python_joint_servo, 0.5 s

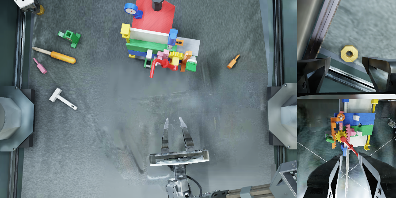R joints 32 39 6 -69 106 -45, -13 -64 138, 99 9 -6, -9 99 -6, 27. L joints 75 17 18 2 56 48, 375 380 43, -1 1 -100, -90 -44 0, 54. Camera 2 -2 719, 8 1 -100, -1 -100 -1
right.servo_j([0.552, 0.675, 0.100, -1.196, 1.843, -0.792])
right.gripper.move(0.027)
left.servo_j([1.306, 0.289, 0.309, 0.027, 0.969, 0.834])
left.gripper.move(0.054)

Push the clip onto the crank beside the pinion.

right.servo_j([0.552, 0.628, 0.204, -1.060, 1.746, 0.103])
right.gripper.move(0.032)
